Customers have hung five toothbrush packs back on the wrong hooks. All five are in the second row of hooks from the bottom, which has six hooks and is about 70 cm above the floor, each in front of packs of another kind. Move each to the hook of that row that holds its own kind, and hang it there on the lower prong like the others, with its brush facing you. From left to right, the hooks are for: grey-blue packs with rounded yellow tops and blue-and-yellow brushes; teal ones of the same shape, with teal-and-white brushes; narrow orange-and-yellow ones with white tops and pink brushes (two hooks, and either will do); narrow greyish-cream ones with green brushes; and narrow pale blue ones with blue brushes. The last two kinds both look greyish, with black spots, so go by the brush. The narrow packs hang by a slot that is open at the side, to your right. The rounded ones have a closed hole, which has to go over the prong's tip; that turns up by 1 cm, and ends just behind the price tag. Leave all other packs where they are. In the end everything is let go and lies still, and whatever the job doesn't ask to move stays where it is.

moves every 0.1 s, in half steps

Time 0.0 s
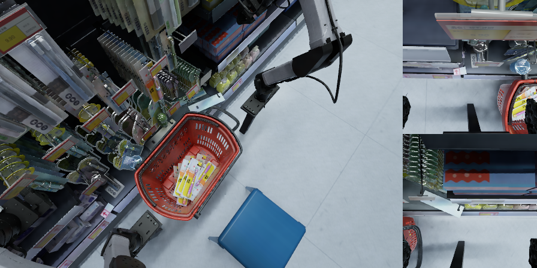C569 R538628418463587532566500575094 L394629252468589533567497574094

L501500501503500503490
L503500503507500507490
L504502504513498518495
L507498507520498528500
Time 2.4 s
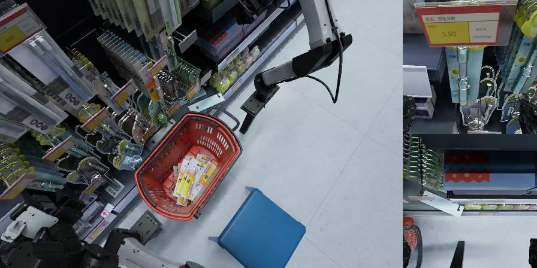C569 R538628418463587532566500575094 L398634257429533562566501575085

L501482504507502507500
L501482504505502509500
L501482504505502509500
L500482503505500509500
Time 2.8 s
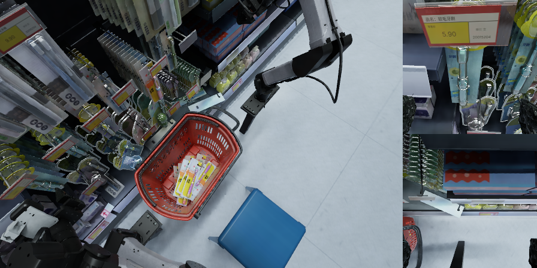C569 R538628418463587532566500575094 L398634257429533562566501575085

L500480503505500509500
L500482503505500509500
L497482500505498509500
L496482498505498509500
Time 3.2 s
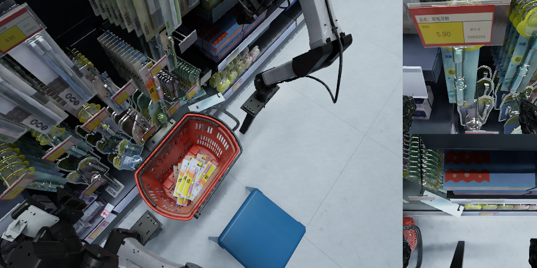C569 R538628418463587532566500575094 L399634258430533563567500574085

L496480498505498509500
L500494503504500504500
L504508507501500501500
L509520516503500503500
L510524520504496507500
L506522519509488513500
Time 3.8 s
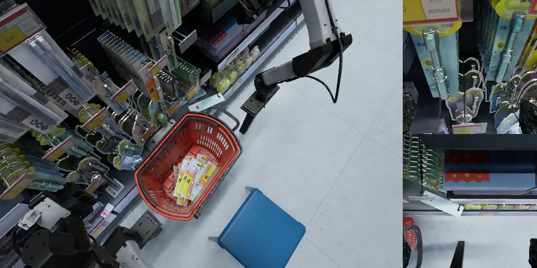C569 R538628418463587532566500575094 L404640264438536570575501566085

L495518513513478515500
L487520512519468518500
L481522515523462517500
L473506503523462514500
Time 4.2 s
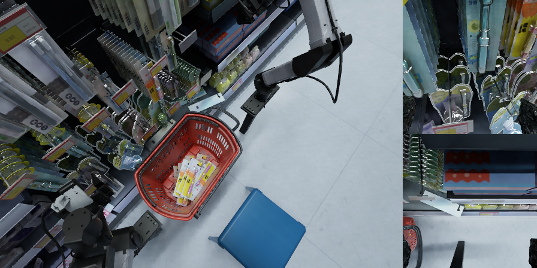C569 R538628418463587532566500575094 L410651271440534572578506562085

L471500507526462511500
L476500519528466510500
L497518538522478507500
L499524547520480504500
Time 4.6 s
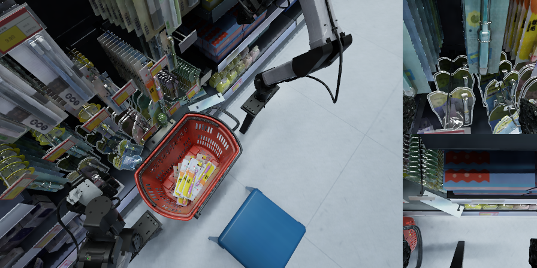C569 R538628418463587532566500575094 L410657276432528568572508569085

L496512544521480502500
L495504539524482500500
L496492531524486500500
L490486528526490498500
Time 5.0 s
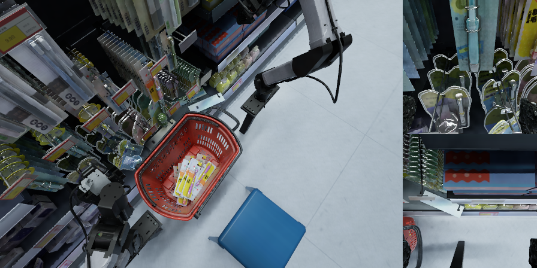C569 R538628418463587532566500575094 L410662283429527565569508572085

L487484525523490498500
L486488523517492498500
L486492521513494499500
L488492519513496499500
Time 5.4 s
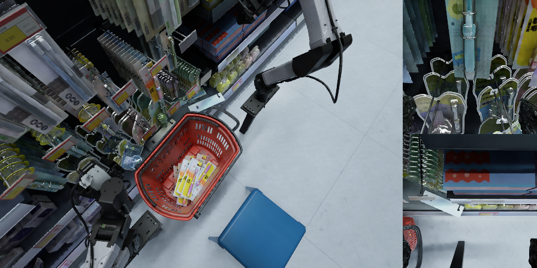C569 R538628418463587532566500575094 L409663286427524564567505574085

L492492515511498501500
L491492514508500500500
L488492514508500500500
L487492512506500500500
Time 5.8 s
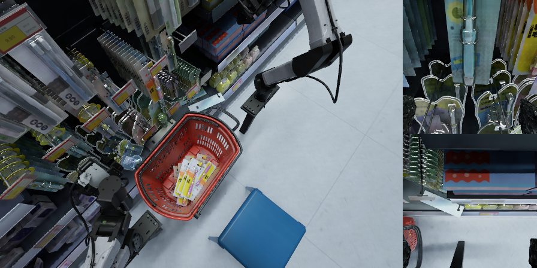C569 R538628418463587532566500575094 L407662288427523564566503575085

L494494511
L497492508
L497492506
L497492503
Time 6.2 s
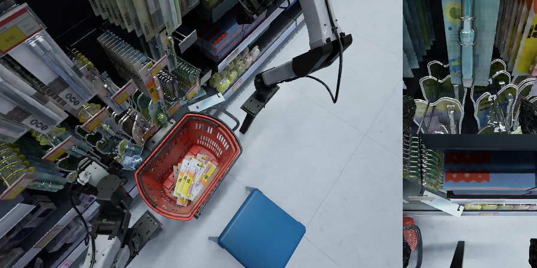C569 R538628418463587532566500575094 L407663289427523564567503575085

L497492503
L497494503
L497494503
L497494503
L497494503
L497494503
L499494501
L497494500
L497494500
L497494500
L498502489499502501500
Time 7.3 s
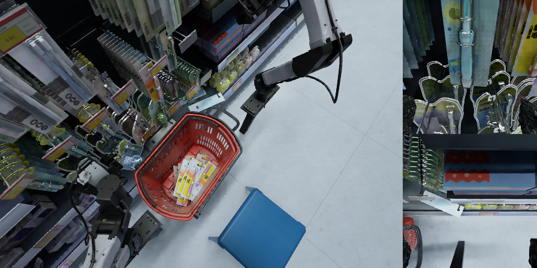C569 R538628418463587532566500575094 L407662289427523565567503574085

L500510476494502500500
L499522455490508498500
L497530438485512495500
L481526428485508495500
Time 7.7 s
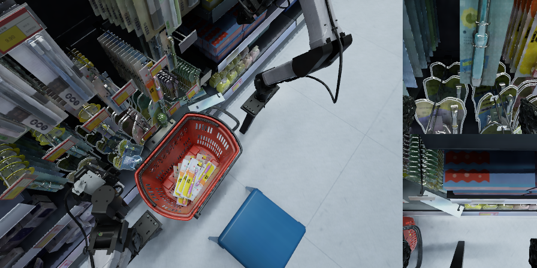C569 R538628418463587532566500575094 L405660282428520567568498574085

L469522431482504495500
L471526448478504493500
L471530453478508490500
L472520458482510489500
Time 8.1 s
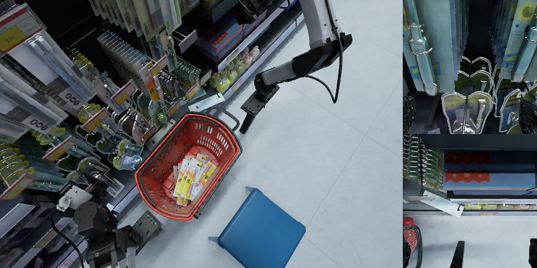C569 R538628418463587532566500575094 L396663270423526559561500579085

L484504471490512492500
L495494486496520496500
L500486497500526500500
L492480488503518503500
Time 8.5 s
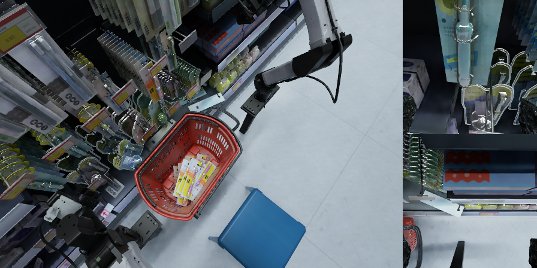C569 R538628418463587532566500575094 L391666263423532556559501581085

L504478504504522504500
L506476519505522509500
L499476523507520510500
L488476516508512512500
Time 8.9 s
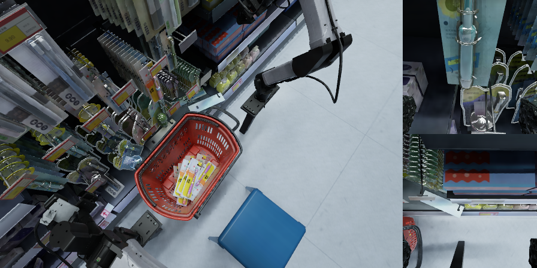C569 R538628418463587532566500575094 L389665262426531560563500577085

L482480513509510513500
L488480514508508515500
L488480516508508515500
L488476519508506515500
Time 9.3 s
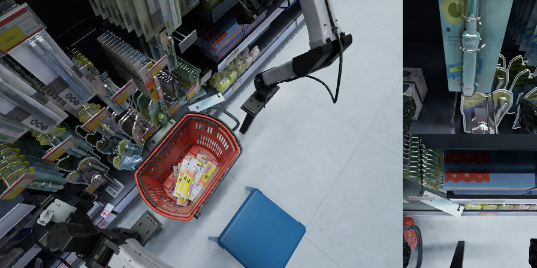C569 R538628418463587532566500575094 L387665263427528562564500576085

L486480518508506515500
L491480514508504512500
L495478510507504510500
L497476508507504510500
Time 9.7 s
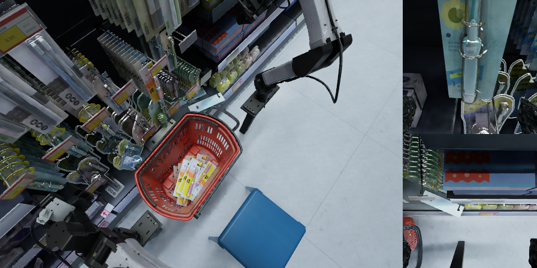C569 R538628418463587532566500575094 L386665264426525562565500576085

L498482507504504507500
L500484508504504507500
L501488507503504506500
L501486507503504506500
L500488506503502506500
L500488506503504506500
L500488506503502506500
L500488506503502506500
L500488506504504504500
L498488504503502506500
L500488506503502506500
L500488506503502506500
L498488504503502506500
L483474496508488512500
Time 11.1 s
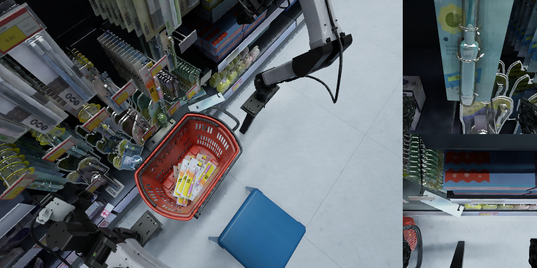C569 R538628418463587532566500575094 L386664265426524563565501576085

L467462490512474516500
L459460505516468518500
L453460516518466516500
L449456530519474515500
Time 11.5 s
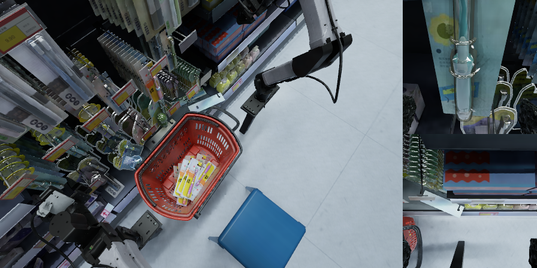C569 R538628418463587532566500575094 L383664269422522559561502579085

L443444533520478517500
L443444530518488516500
L449440530518496516500
L461434525516498518500
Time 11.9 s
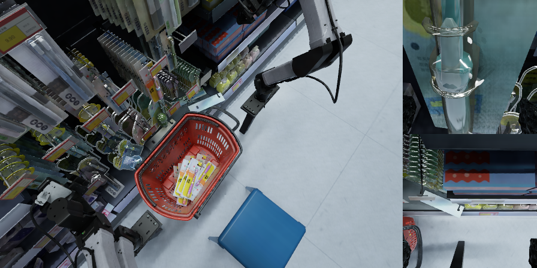C569 R538628418463587532566500575094 L376669274421527554557502582085

L469434520515500516500
L477440513513500515500
L483450508511500512500
L485454508512498510460
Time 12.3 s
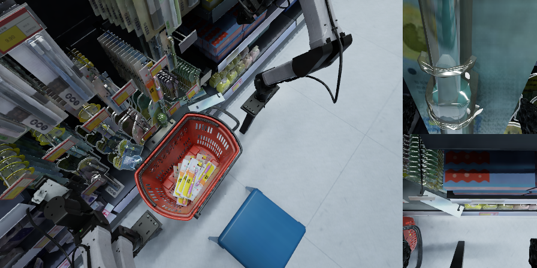C569 R538628418463587532566500575094 L375667275420525555557503582075

L484454506512498510460
L484454506512498510460
L484454506512498510460
L484452506512498510460
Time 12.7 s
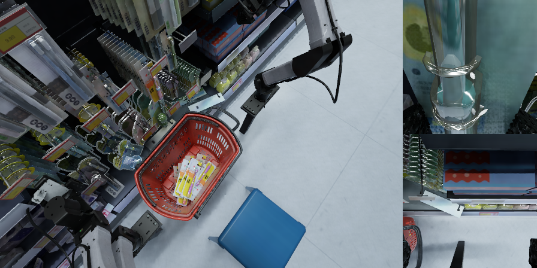C569 R538628418463587532566500575094 L375667275420525555557503582057

L486452505512498510460
L489452502518492505490
L493454498524484500490
L503456503527484494490
L508460503527484491490
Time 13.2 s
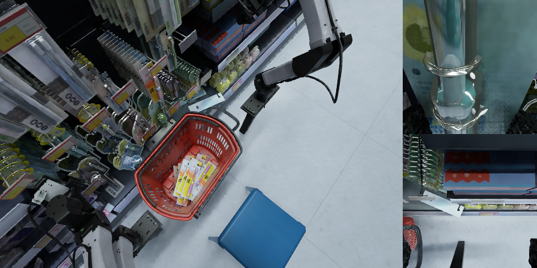C569 R538628418463587532566500575094 L376666276419523554555497583057

L513460494519488494490
L518466484510492493490
L520460477506492497490
L518454475507494502490
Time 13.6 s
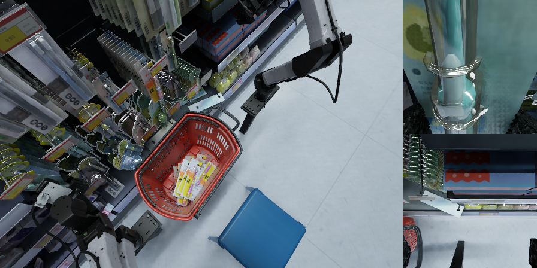C569 R538628418463587532566500575094 L380665274420525554554492584057

L514454477508494503490
L512464478508494503490
L509470483507494502490
L508476485507494502490
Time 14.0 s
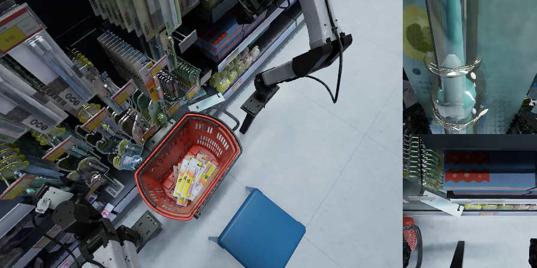C569 R538628418463587532566500575094 L383662271419523554553491584057

L508478488508496503490
L505478490508496503490
L502480493508496503490
L499480496508496503490
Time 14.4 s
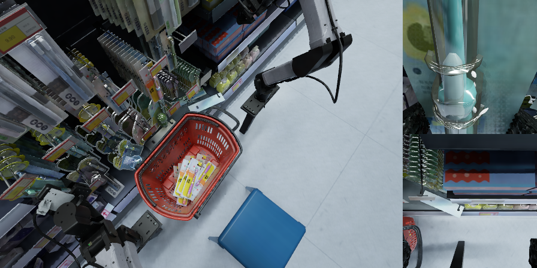C569 R538628418463587532566500575094 L384662270419523554553491584057

L497480497507496505490
L499484501506498503490
L498490504503500500490
L500490506
L498486504
L498486504
L499486501
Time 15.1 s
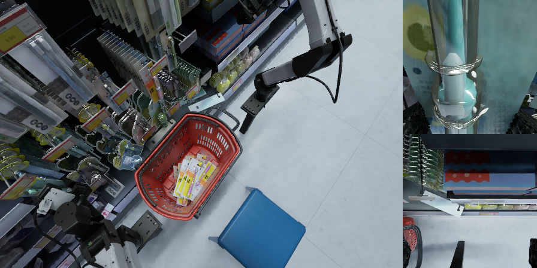C569 R538628418463587532566500575094 L384662271419523554554491584057

L499484501
L499484501
L497484500
L497484500
L497484500
L497484500
L497484500
L497484500
L497484500
L497484500
L490482492507488505490
L487478485510478505490
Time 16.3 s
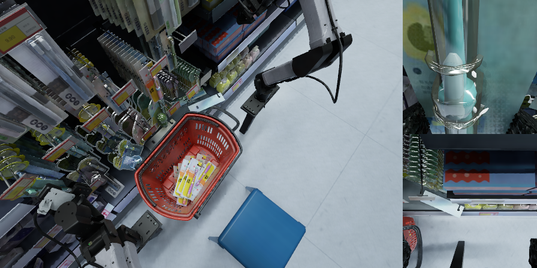C569 R538628418463587532566500575094 L384662270418523553552491585057

L496500490503476503490
L505520493497474500490
L520540490485488492490
L531560480472498487490
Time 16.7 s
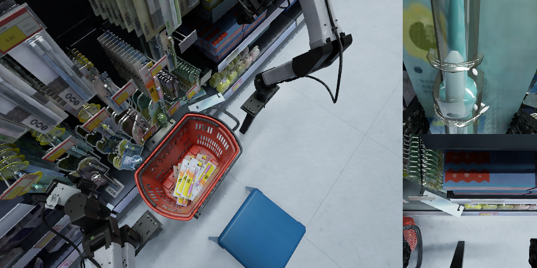C569 R538628418463587532566500575094 L387663273417524550550492586057

L533560465467510484490
L539554459463520483490
L538544468470514484490
L538534476476506489490
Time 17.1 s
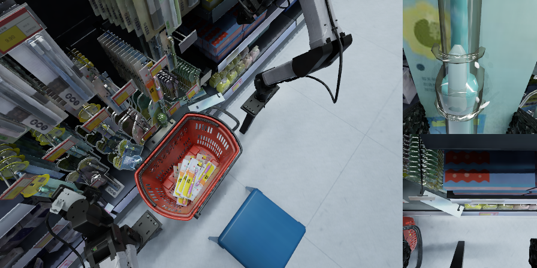C569 R538628418463587532566500575094 L392669268421534551553499585057

L546534509482506492490
L548536529486506497490
L543540539489502499490
L517528519493492501490
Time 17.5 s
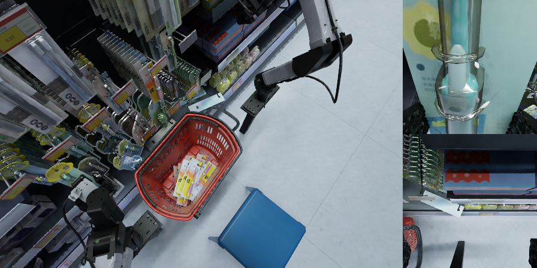C569 R538628418463587532566500575094 L402675275429542556564505577057

L507512523504488510490
L506502530511488515490
L514506539508492515490
L507500531509492513490
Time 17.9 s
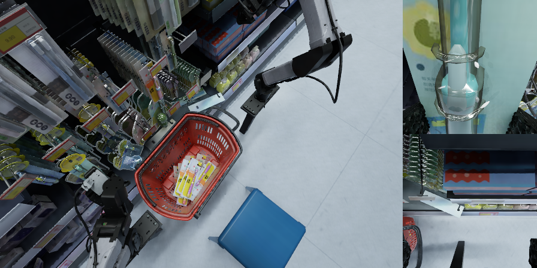C569 R538628418463587532566500575094 L406678281427539556564510576057

L499488523516490512490
L493476522518492511490
L495470524517498509490
L495470524512502508490
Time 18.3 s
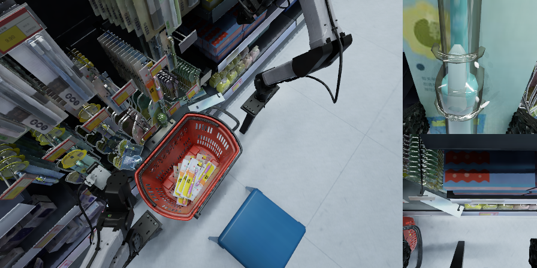C569 R538628418463587532566500575094 L406676286425533557562506578057

L496470522508504509490
L498480515504504507490
L498488510
L498492507
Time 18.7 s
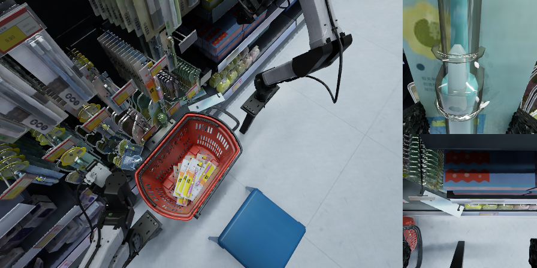C569 R538628418463587532566500575094 L406673288425529559563504578057

L498498504
hold
hold
hold
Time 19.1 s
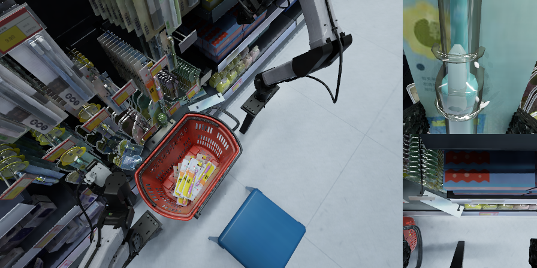C569 R538628418463587532566500575094 L406673288425528560563504577057

L498490507499500501490
L498478513501500501490
L495466515504500502490
L492462515504500504490
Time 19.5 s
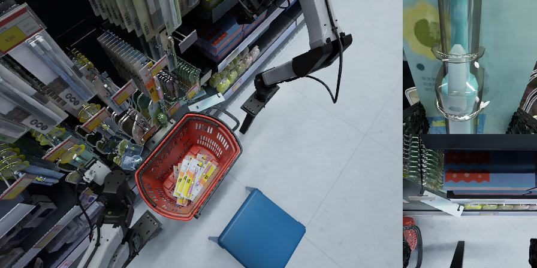C569 R538628418463587532566500575094 L406670290425527560563504578057

L488460514503498506490
L487456515503498506490
L488458514504498504490
L491468511
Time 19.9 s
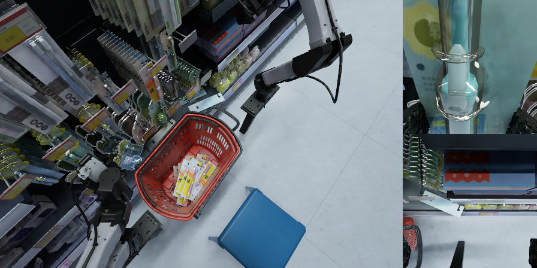C569 R538628418463587532566500575094 L404664291423523559561503579057

L493486507499498501490
L493494507
L493498507497498500490
L491498505496498501490
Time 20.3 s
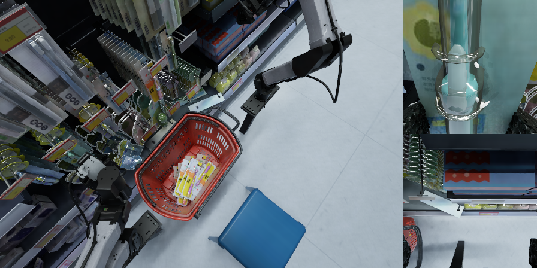C569 R538628418463587532566500575094 L403664292422523558560504580057

L490496507496498501490
L488498505494496500490
L494500505
L497496506
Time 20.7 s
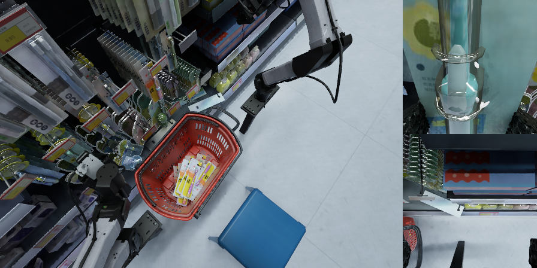C569 R538628418463587532566500575094 L402664292421524556559505581057

L497496503
L499496501
L500498500
L501500499501500499490
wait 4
L499506501500502500490
L496514501
L491514508501504501490
L487516515503504503490
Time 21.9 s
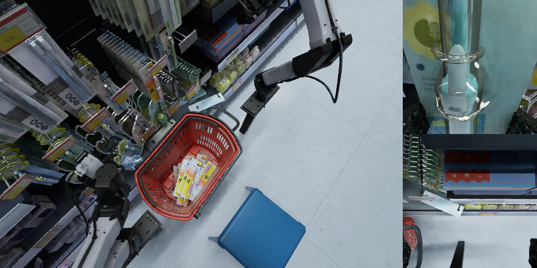C569 R538628418463587532566500575094 L401664293421523556559503581057

L485516519503504506490
L485510522505506506490
L489504515505506506490
L491500514507506505490
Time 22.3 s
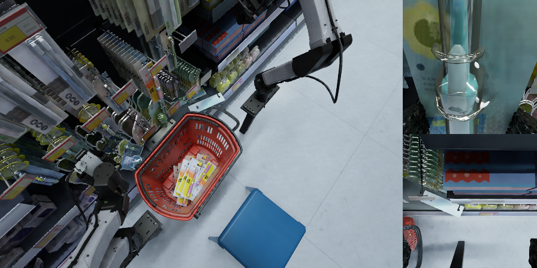C569 R538628418463587532566500575094 L398666296421520557559503581057

L491502514504504504490
L488508514501504504490
L488510511
L488508511
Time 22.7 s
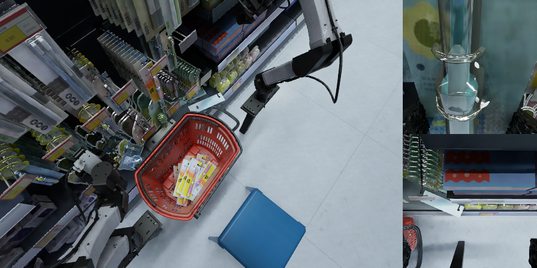C569 R538628418463587532566500575094 L396666297420519557558503581057

L492508510500502503490
L495508507
L498506504
L500508503
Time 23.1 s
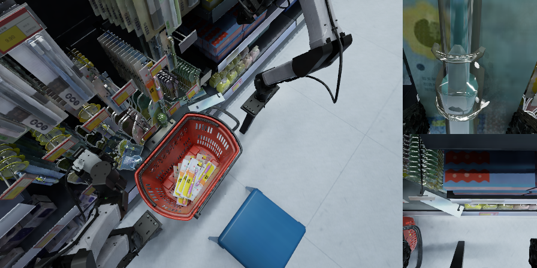C569 R538628418463587532566500575094 L395666298420517557558502581057

L501508501
L500506500
L500504500
L501504501
L501504501
L501504501
L501504501
L501504501
L500504500
L500504500
L501504499
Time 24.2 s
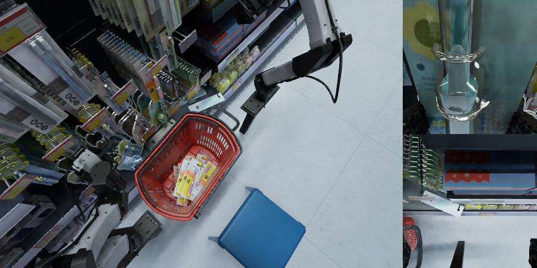C569 R538628418463587532566500575094 L395666298420517557558503581057

L501504499
L501504499
L500504500
L501504499
L501504499
L500506500499500499528
L500508500497502500528
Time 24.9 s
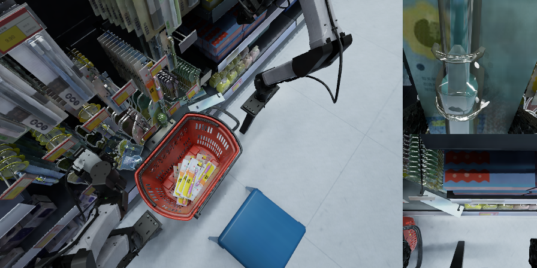C569 R538628418463587532566500575094 L395666298420517558559503581059

L500508500497502500524
L500508500
L504514480494494497500
L509520459492486494500
